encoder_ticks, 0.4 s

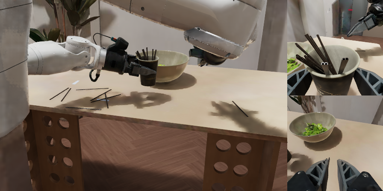R joints -78 -20 66 -84 60 21 22, 536 -378 131, 74 34 -58, 41 -91 -3, 15. L joints 67 -96 -61 -64 3 9 -35, 512 -198 104, 44 -86 -25, -89 -46 0, 63. Camera -513 -510 450, 88 29 -38, 31 -95 0
1166,1824,2795,1094,2732,2284,2299,15,2812,952,1350,1317,2077,2149,1652,63

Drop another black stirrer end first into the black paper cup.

1300,1771,2727,1238,2624,2381,2379,16,2812,952,1350,1317,2077,2149,1652,56
